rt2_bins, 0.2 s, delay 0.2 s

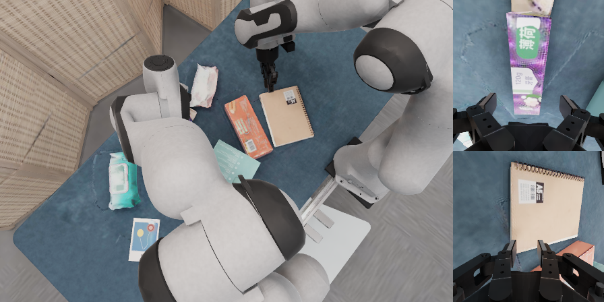R 417 -236 62, -50 28 -82, -71 41 57, 30. L 530 150 93, -11 29 -95, -94 -35 0, 85. Camera 232 166 956, 13 -13 -98, -71 -70 -1

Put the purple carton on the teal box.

0 129 125 124 128 128 128 164 128 129 128 128 128 128 1
